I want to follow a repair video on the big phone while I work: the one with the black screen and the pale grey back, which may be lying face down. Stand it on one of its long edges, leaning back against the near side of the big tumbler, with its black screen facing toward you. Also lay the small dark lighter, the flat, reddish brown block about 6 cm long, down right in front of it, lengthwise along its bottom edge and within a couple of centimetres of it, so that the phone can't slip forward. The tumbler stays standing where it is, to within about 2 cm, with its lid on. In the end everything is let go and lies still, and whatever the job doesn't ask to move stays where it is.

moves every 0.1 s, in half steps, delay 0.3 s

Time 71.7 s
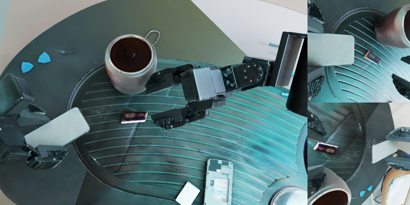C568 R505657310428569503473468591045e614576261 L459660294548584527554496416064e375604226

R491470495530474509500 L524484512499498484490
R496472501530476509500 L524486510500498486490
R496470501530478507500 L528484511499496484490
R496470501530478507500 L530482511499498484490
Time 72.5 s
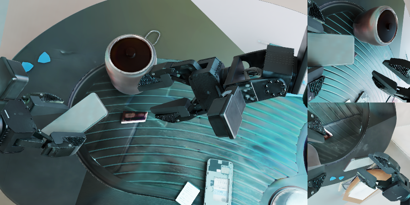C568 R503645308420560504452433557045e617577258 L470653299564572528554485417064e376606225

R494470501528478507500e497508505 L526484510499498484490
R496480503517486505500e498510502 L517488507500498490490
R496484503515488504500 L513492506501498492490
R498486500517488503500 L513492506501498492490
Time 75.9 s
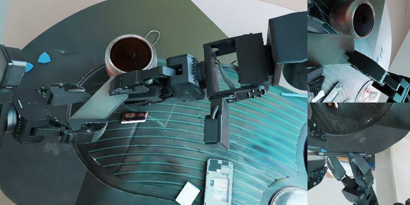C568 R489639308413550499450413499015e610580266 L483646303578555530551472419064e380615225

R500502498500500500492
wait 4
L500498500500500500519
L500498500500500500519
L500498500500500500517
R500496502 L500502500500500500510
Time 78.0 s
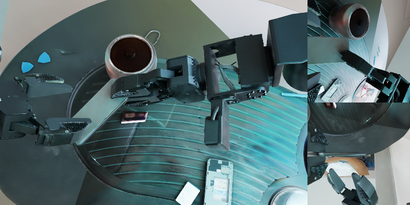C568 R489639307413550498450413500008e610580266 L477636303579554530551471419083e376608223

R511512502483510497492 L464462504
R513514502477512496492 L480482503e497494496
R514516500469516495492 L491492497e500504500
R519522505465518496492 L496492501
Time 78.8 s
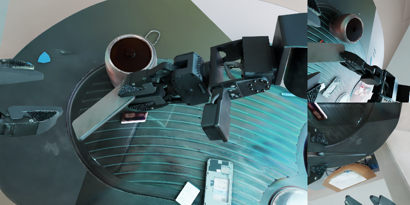C568 R492642308415553497449420531008e611581265 L468625303578554531551472419083e373599220

R516518501465518496492
R516518501465518496492
R519520503464520494492
R519522503464520494492
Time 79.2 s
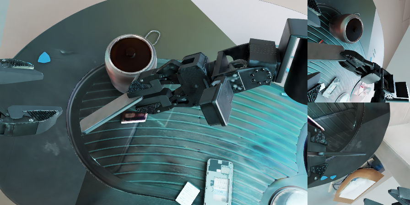C568 R497647309417555495453435560008e612583264 L468625303578554531551472419083e373599220

R518520501465518496492
R518518501465518496492
R521522502464518494492
R519520503464518494492
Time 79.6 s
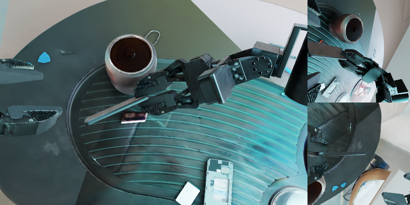C568 R500650310418556492461455580008e613584263 L468625303578554531551472419083e373599220

R519520505466518494492e503514495
R517518503466518494492e501516496
R517516503465520496492
R517520513467520496492
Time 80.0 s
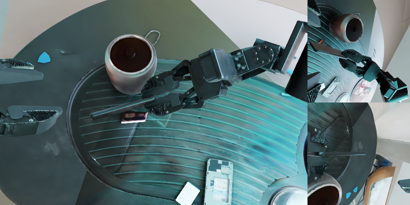C568 R504654310419557488471479593008e613584263 L468625303578554531551472419083e373599220

R516524520469516495492
R509520517479510498492
R507516517486508498492
R506514513487508498492
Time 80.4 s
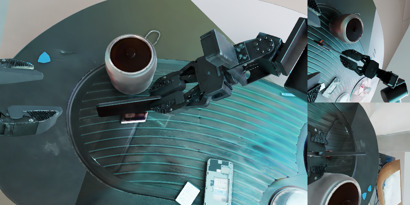C568 R507657312419557486483501599008e613586263 L468625303578554531551472419083e373599220

R504512513487506498492
R504510510490506500492
R502510512492506499492
R504510511492504499492
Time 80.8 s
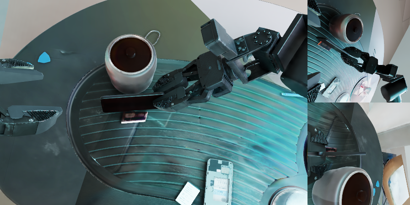C568 R509660315419557484490515598008e610587265 L468625303578554531551472419083e373599220

R501506508494502499492
R503506504492504499492
R504504499490506500492
R502504500494504499492
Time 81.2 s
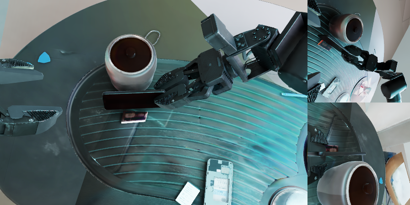C568 R510662317419556483494520598008e609588266 L468625303578554531551472419083e373599220

hold
hold
hold
hold
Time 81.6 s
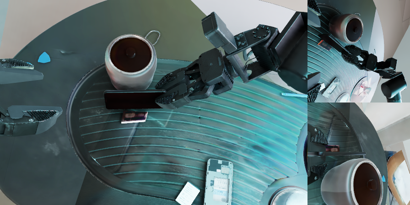C568 R511663317419556483497525597008e608588267 L468625303578554531551472419083e373599220

R499504504
R499508508
R501508506
R501508506
R501508506
R501508504500498502492
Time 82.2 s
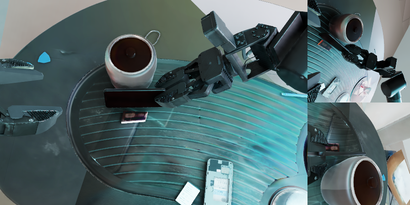C568 R510663318419556483497525597008e608589267 L468625303578554531551472419083e373599220

R502510502
R502514502
R500514502
R500510500
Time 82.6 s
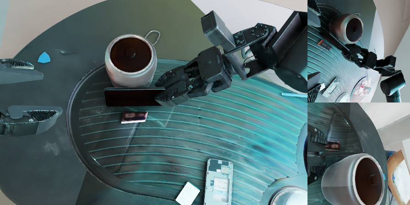C568 R510665320419555483496525597008e607590268 L468625303578554531551472419083e373599220

R500510498
R502510498
R502512498
R502512498
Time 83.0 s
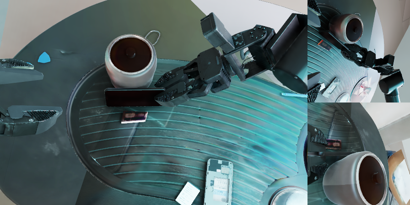C568 R510667320418555483496525597008e606591269 L468625303578554531551472419083e373599220

R499512496
R500512498
R502512498
R504516497
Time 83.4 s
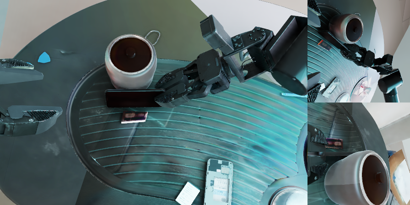C568 R510668320418555483496525597008e605592269 L468625303578554531551472419083e373599220

R500500500500500500492
hold
hold
hold
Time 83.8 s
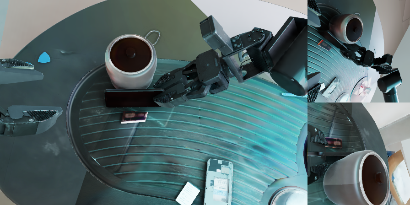C568 R510668320418554483495524597008e605592269 L468625303578554531551472419083e373599220

hold
R502502500500500500525
R500502500500500500525
R500502500500500500522
R500502500500500500510
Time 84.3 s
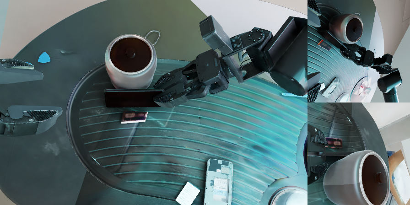C568 R510668320418554483496524597009e605592269 L468625303578554531551472419083e373599220

hold
hold
hold
hold
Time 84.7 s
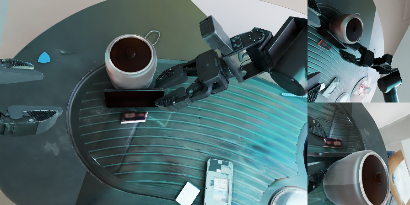C568 R510669320418554483496524597032e605592269 L468625303578554531551472419083e373599220

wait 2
R513492504
R526484508
R558462518
R580446527
R588428527502502500540
R582416518502502500540
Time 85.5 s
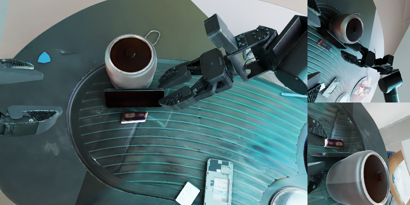C568 R514667321418554482495525597032e607591268 L468625303578554531551472419083e373599220

R557420502502500500540
R531434493502500500524e529486469
R508464490500498502513e515500481
R499484496500500502505
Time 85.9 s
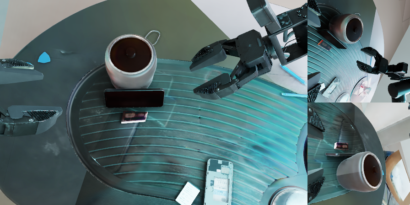C568 R529655324418554482496525597058e613586263 L468625303578554531551472419083e373599220

hold
hold
hold
hold
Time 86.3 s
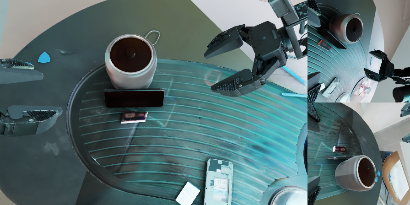C568 R532647323418555483496524597082e616584259 L468625303578554531551472419083e373599220

hold
hold
hold
hold
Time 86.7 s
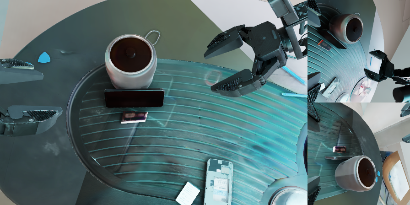C568 R532647323418555483496524597082e616584259 L468625303578554531551472419083e373599220

hold
hold
hold
hold
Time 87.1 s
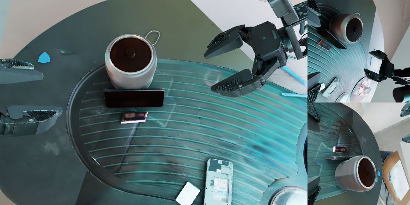C568 R532647323418555483496524597082e616584259 L468625303578554531551472419083e373599220

hold
hold
hold
hold
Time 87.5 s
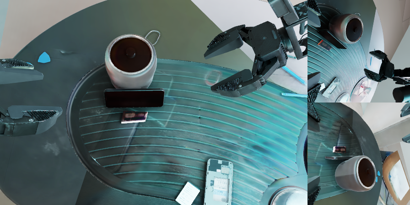C568 R532647323418555483496524597082e616584259 L468625303578554531551472419083e373599220

done
